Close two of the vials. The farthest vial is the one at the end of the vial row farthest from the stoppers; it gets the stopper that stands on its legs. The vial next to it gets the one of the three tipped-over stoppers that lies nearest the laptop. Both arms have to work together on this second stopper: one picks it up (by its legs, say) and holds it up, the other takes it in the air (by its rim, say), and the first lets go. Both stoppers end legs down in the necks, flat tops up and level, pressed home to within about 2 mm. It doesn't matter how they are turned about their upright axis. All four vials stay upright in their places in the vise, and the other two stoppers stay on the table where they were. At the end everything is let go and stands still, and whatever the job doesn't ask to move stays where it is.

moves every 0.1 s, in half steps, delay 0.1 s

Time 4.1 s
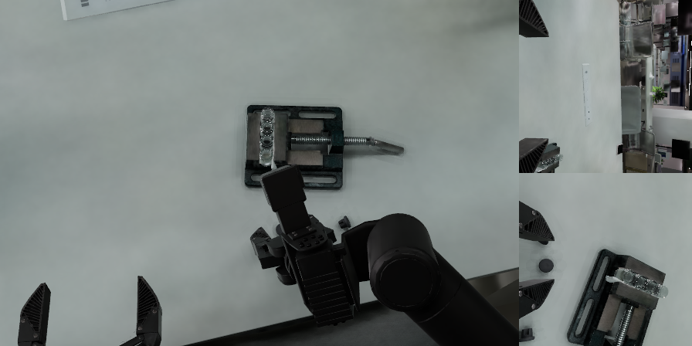C572 R510767317481587545593501537044e587714247 L453719295494524597600498507108e466696148

R500520508500500500489e517490526
R500518512500500498494
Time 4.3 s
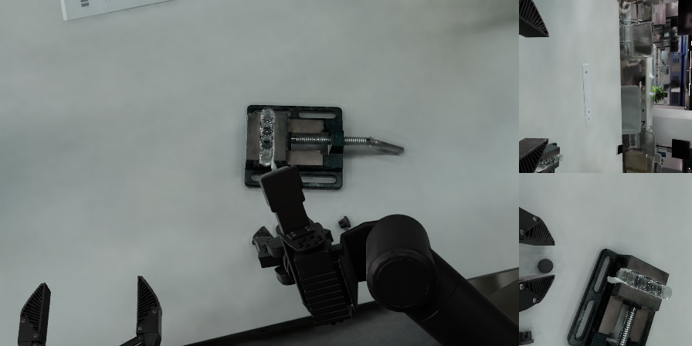C572 R509769318481587545593501537033e589714249 L453719295494524597600498507108e466696148

R500514508
R497510506
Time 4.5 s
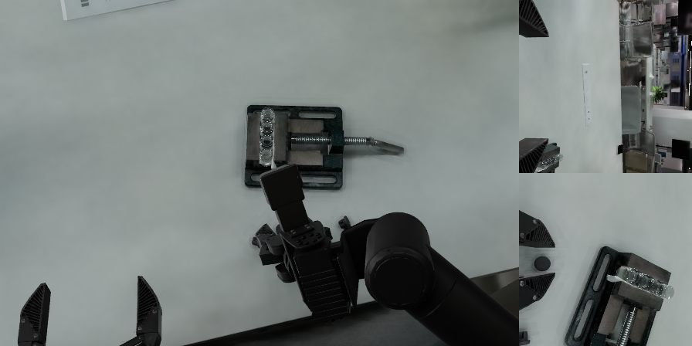C572 R510770319482588545593500537031e589713250 L453719295494524597600498507108e466696148

R498504502500500500492e510494512
R498502500500500500492e512494512
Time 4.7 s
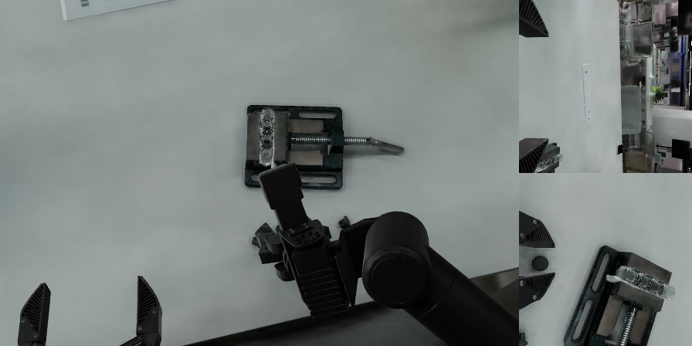C572 R509771319482588545593501537029e589713251 L453719295494524597600498507108e466696148

R504502503502500498484
R502502500500500500485
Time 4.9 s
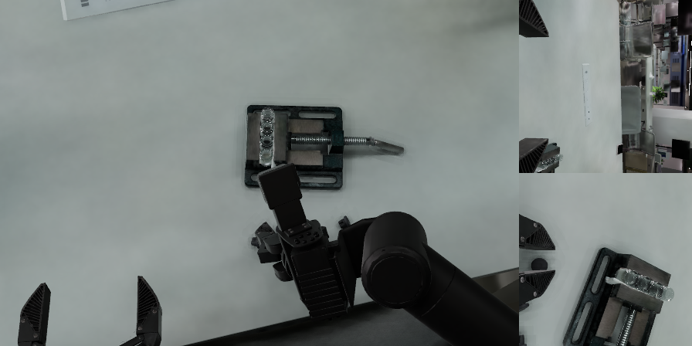C572 R509771319482587545593500537024e590712252 L453719295494524597600498507108e466696148

R502502500500500500487
R502500500500500500490
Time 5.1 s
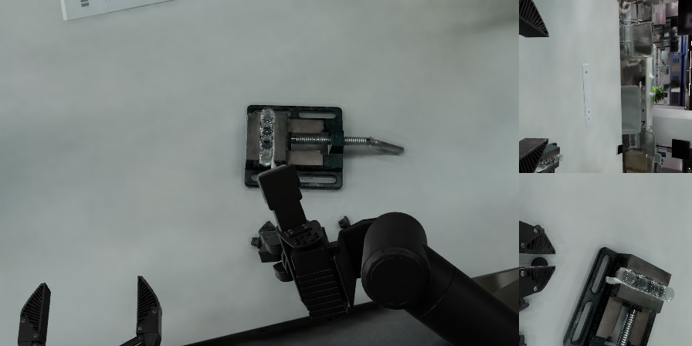C572 R509771319482587545593500537015e590712252 L453719295494524597600498507108e466696148

R502500500500500500490
R502500500500500500494
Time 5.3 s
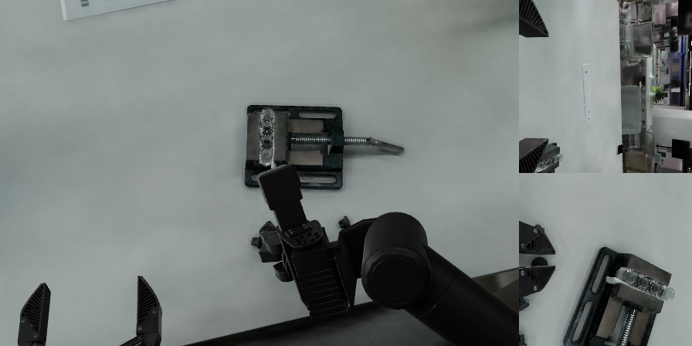C572 R509771319482587545593500537015e590712252 L453719295494524597600498507108e466696148

R500500500500500500494
R500494500500500500494
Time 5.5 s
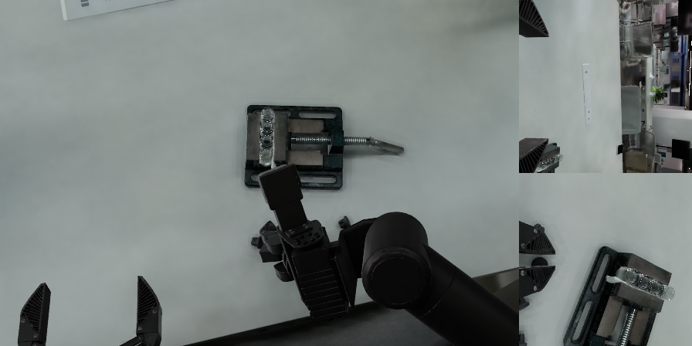C572 R509771319482587545593500537015e590712252 L453719295494524597600498507108e466696148

R500488500
R500472502
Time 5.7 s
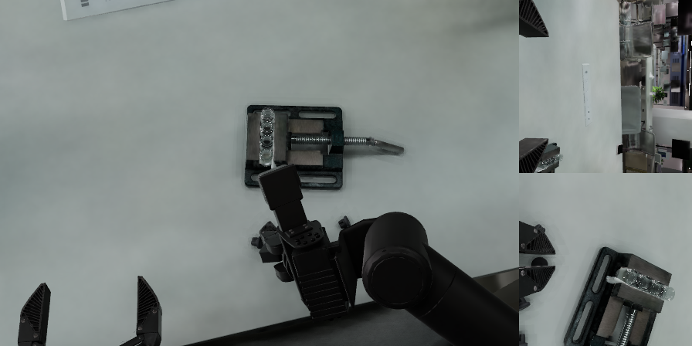C572 R509771319482587545593500537015e590712252 L453719295494524597600498507108e466696148

R497460506
R493450513
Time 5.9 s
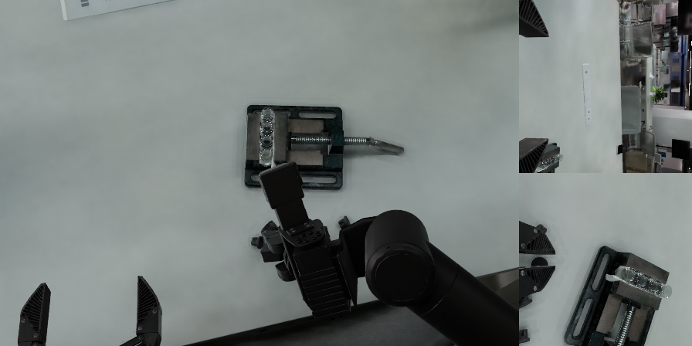C572 R510767319483588545593500537015e590712253 L453719295494524597600498507108e466696148

R495444517e498486532
R495454517e504484533
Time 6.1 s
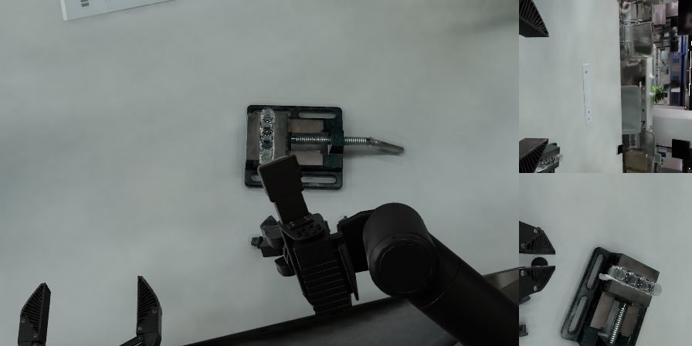C572 R509763319482588544593500537015e589712255 L453719295494524597600498507108e466696148

R499468518
R498484508
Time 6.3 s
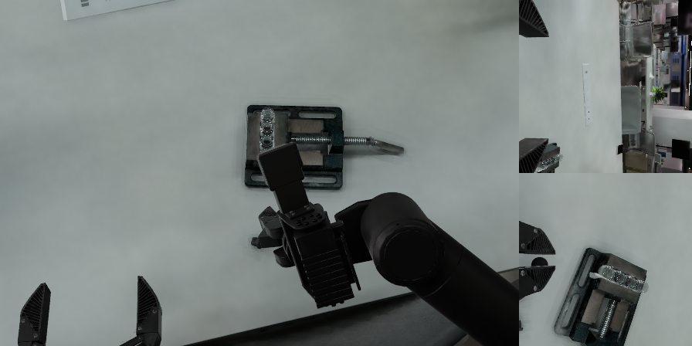C572 R509758321482587545593500537015e590710258 L453719295494524597600498507108e466696148

R499494504
hold
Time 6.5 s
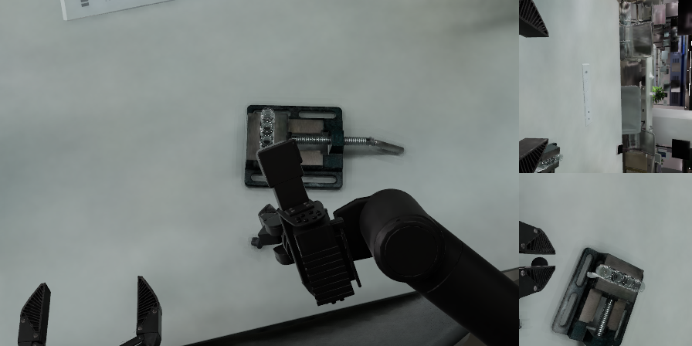C572 R509758322482587545593500537015e590710258 L453719295494524597600498507108e466696148

hold
R496496511
R494492523500504500490
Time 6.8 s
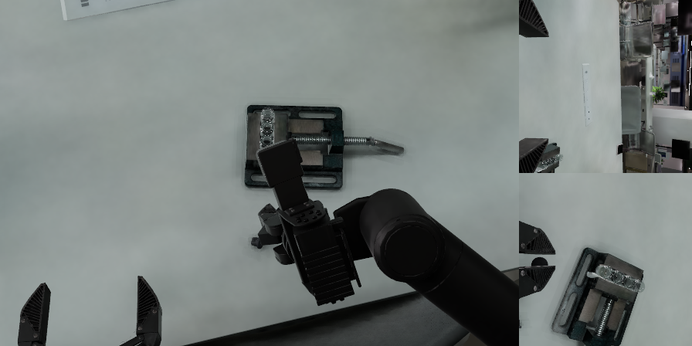C572 R509758322482587545593500537015e589710259 L453719295494524597600498507108e466696148

R485488546500508500490
R481486557500508500490e477476546
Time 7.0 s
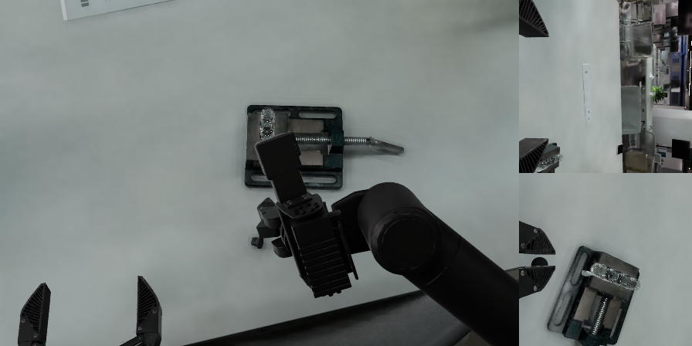C572 R508757326483588545594500535015e587708262 L453719295494524597600498507108e466696148

R485486546e489474545
R491488539502504500490
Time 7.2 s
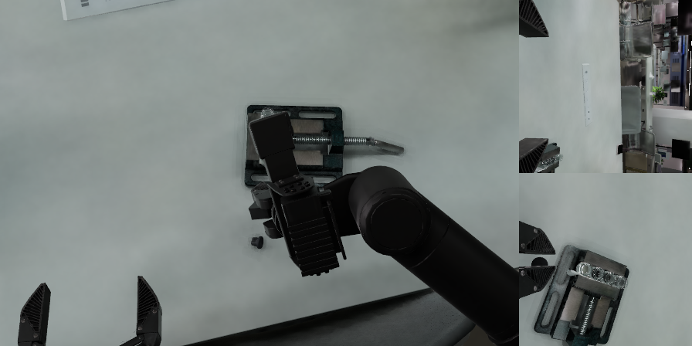C572 R506756330484587546595500533015e585707265 L453719295494524597600498507108e466696148

R493494535
R490492533500504500490
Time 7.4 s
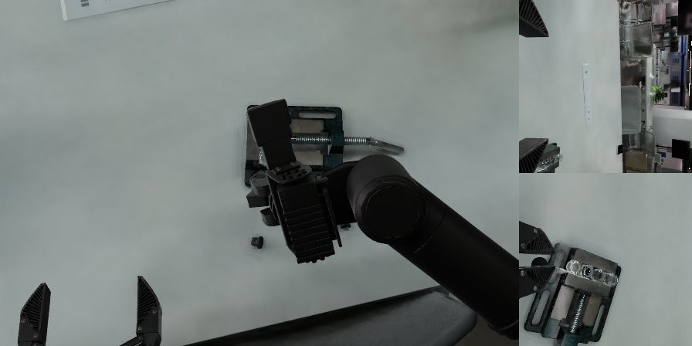C572 R505755335485587546595500531015e584705268 L453719295494524597600498507108e466696148

R491492527
R492492521500504500490e501480529
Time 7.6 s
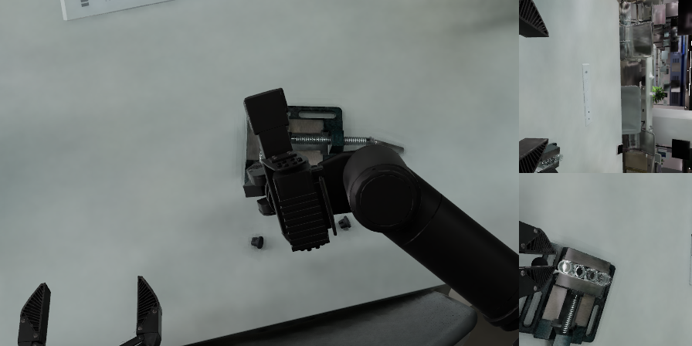C572 R505754337485588546595500530015e583703270 L453719295494524597600498507108e466696148

R495496515e509480528
R501496516
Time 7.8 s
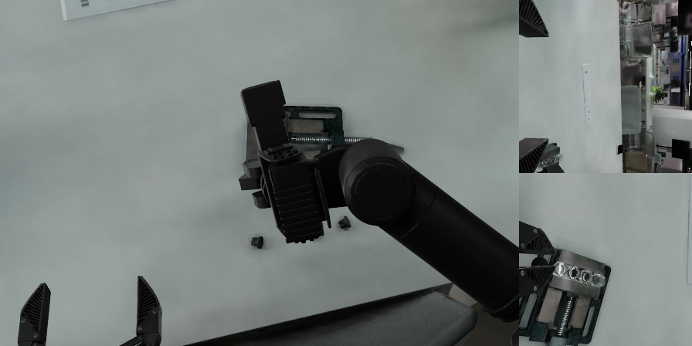C572 R504754339485588546596501529015e583702272 L453719295494524597600498507108e466696148

R497498514
R497498516500502500490
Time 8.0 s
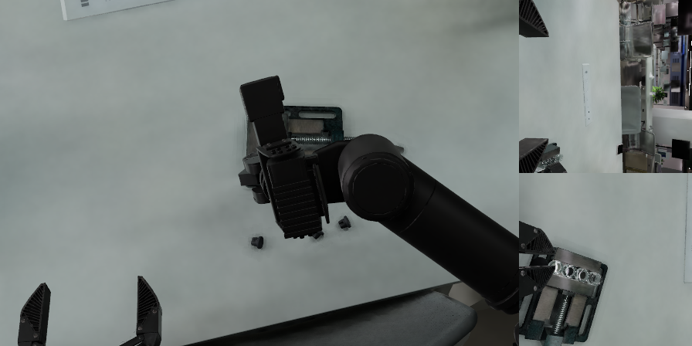C572 R504753341486587546596500529015e583701274 L453719295494524597600498507108e466696148

R495498513
R494496509e505484517
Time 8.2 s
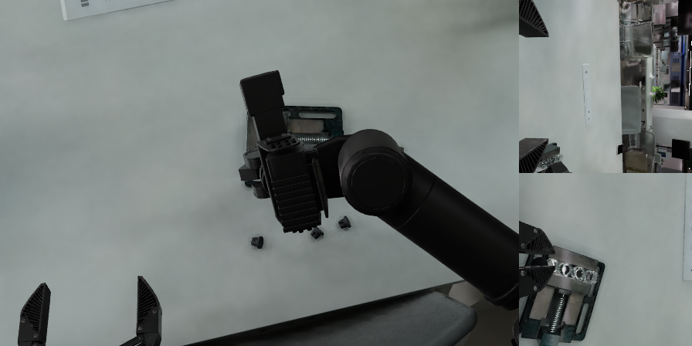C572 R504753341486588546596500528015e582700275 L453719295494524597600498507108e466696148

R497498506e507486516
R503500505
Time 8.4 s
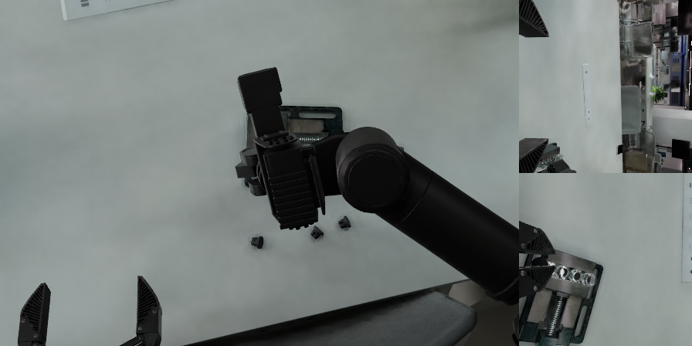C572 R503753342486587546596501528015e583699276 L453719295494524597600498507108e466696148

hold
hold
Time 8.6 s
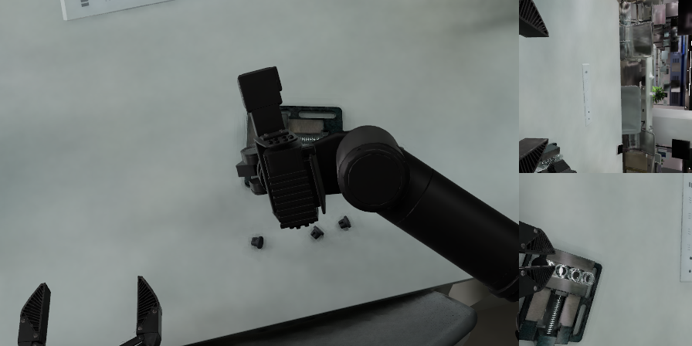C572 R503753342486587546596500528015e583698277 L453719295494524597600498507108e466696148

hold
R500500510
R500502520
R502502541
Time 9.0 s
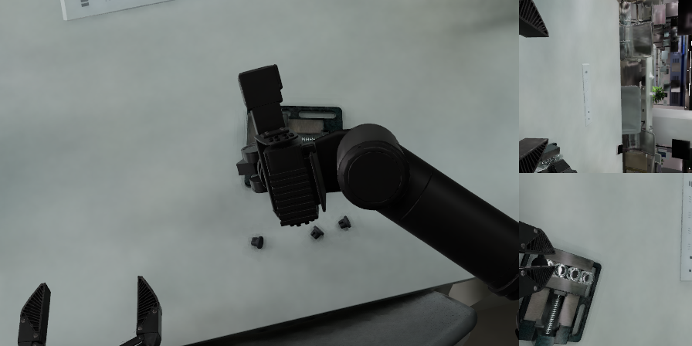C572 R503753344486588546596501528015e583697278 L453719295494524597600498507108e466696148

R504500554
R503496539
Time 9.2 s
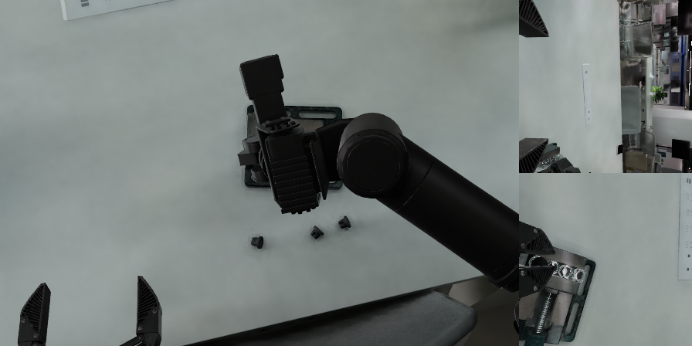C572 R504754348486588546596501528015e582696279 L453719295494524597600498507108e466696148

R500498533
R498504532e495474524
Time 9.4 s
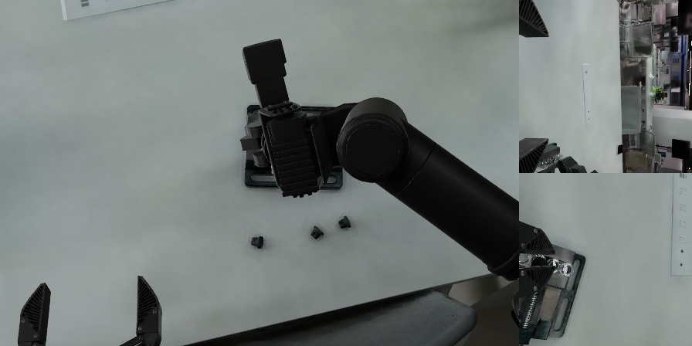C572 R504754352486588546596501528015e581693282 L453719295494524597600498507108e466696148

R502500533e497472524
R505498529
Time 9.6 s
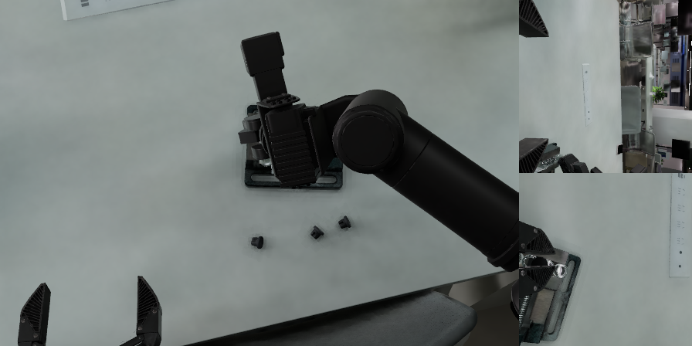C572 R504754355486588546596501528015e580692283 L453719295494524597600498507108e466696148

R503500517
R500502512
